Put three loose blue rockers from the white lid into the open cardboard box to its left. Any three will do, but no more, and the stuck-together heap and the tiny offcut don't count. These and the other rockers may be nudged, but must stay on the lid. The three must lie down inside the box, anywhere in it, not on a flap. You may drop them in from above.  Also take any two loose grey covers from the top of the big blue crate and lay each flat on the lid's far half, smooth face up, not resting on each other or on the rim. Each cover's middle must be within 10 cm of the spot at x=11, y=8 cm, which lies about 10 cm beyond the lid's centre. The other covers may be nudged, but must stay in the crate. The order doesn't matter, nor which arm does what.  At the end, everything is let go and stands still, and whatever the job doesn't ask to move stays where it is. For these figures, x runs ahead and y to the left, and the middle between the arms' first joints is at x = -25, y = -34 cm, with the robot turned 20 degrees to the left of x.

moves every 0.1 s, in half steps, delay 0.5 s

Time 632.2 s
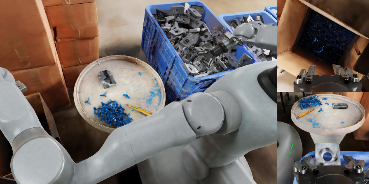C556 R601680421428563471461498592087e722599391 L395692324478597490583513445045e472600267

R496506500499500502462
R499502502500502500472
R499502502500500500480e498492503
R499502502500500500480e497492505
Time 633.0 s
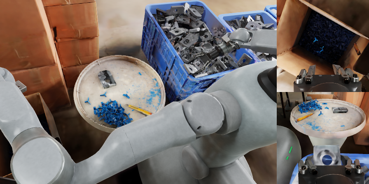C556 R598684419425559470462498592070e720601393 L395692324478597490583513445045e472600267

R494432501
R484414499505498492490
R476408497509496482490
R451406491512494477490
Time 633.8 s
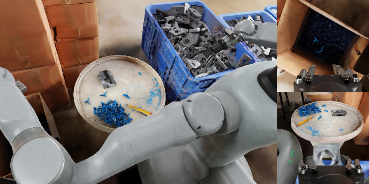C556 R596669420429565471462500592070e720596393 L395692324478597490583513445045e472600267

hold
hold
hold
hold
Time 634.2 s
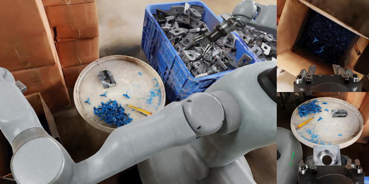C556 R588658418438574474459498591070e715590398 L395692324478597490583513445045e472600267

hold
hold
hold
R493502503e493498507
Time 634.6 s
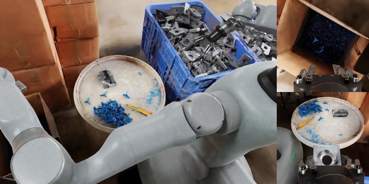C556 R588658418438574473459499591070e715590399 L395692324478597490583513445045e472600267

R478510510499500497490e476496523
R452522520500500496490e452496543
R428534526500500493490e426498562
R404546525501500491490e401502572
R381552520502500489490e380506576
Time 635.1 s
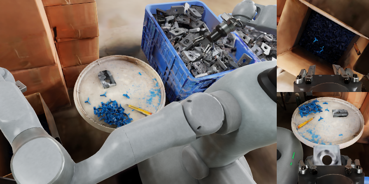C556 R588658418438574473459499591070e713590400 L395692324478597490583513445045e472600267

R364560507502498489490e360512573
R348564495503498492490e344518565
R341568479503498492490e336524551
R343570461504496493490e334530536
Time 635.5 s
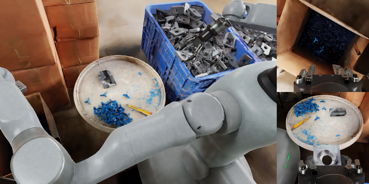C556 R575664423441577474459500591070e700590409 L395692324478597490583513445045e472600267

R345566446504496493490e337534519
R357560434504496493490e346536505
R371548431503496495490e363532493
R392536435504496498490e388528487
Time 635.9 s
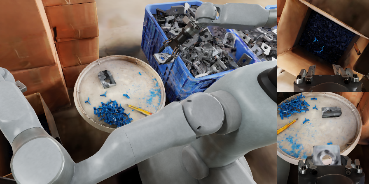C556 R547677423446580475460502592070e673593421 L395692324478597490583513445045e472600267

R420526448e417522486
R451514465e451514488
R480506487e478506493
R494502501
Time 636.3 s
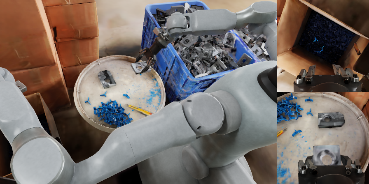C556 R519689412450583476458501591070e645599424 L395692324478597490583513445045e472600267

hold
hold
hold
hold
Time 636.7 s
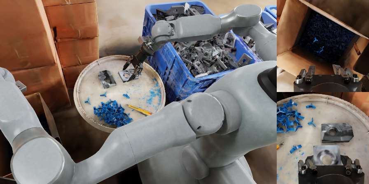C556 R508692404451584476457500590070e632602422 L395692324478597490583513445045e472600267

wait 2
R500512500
R500524500
R501520498e488486497
R500516500e485478498
R501516506
R502522501
R499520497
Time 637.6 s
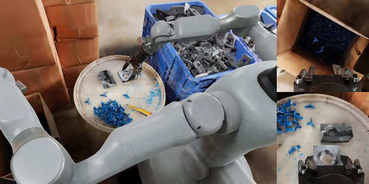C556 R508694405451584477457500590070e631602422 L395692324478597490583513445045e472600267

R498510499500498500518
R500504500500498500518e494490499
R502502501500500500515e496488500
R502500501501500498505
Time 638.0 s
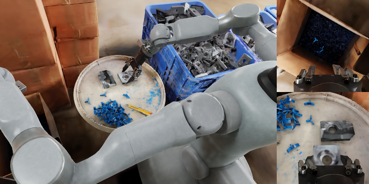C556 R508697405451584477457500590070e630601421 L395692324478597490583513445045e472600267

hold
hold
hold
R508484505
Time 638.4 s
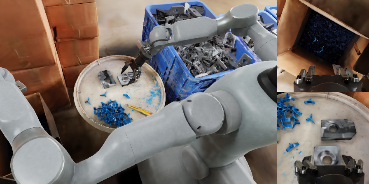C556 R508699405451584476457500590087e629601421 L395692324478597490583513445045e472600267

R518470509
R533442518
R546422521
R550410526
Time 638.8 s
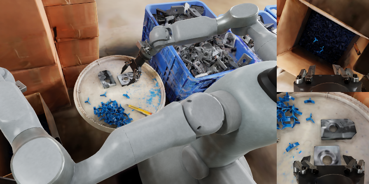C556 R508699405451584476457500590087e629599421 L395692324478597490583513445045e472600267

R551412525e555418499
R547422520e546418494
R545434523
R530470509
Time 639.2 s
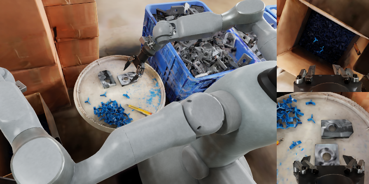C556 R513689408451584476457500590087e634592422 L395692324478597490583513445045e472600267

R511490505
R503504495
R502504497
R502502497
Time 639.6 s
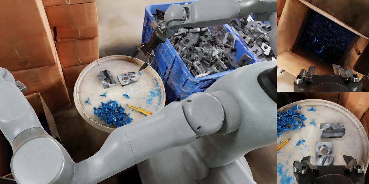C556 R522672412451584476456500590087e643580422 L395692324478597490583513445045e472600267

R502502497
hold
hold
hold
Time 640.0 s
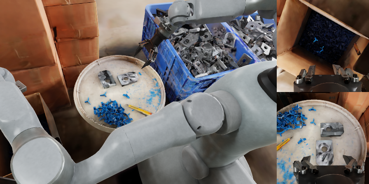C556 R523671413451584477457500590087e646578422 L395692324478597490583513445045e472600267

hold
hold
hold
hold
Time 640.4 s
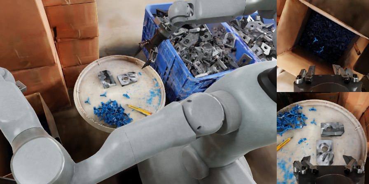C556 R524671413451584477457500590087e646578422 L395692324478597490583513445045e472600267

hold
hold
hold
hold
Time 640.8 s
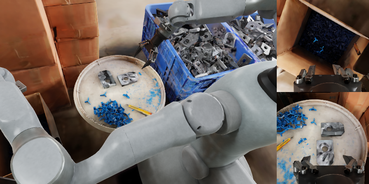C556 R524671413451584476457500590087e646578422 L395692324478597490583513445045e472600267

hold
hold
hold
hold
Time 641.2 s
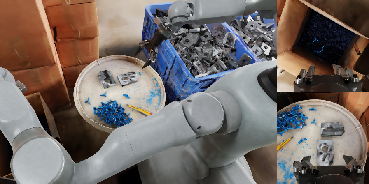C556 R524671413451584476457500590087e646578422 L395692324478597490583513445045e472600267

done
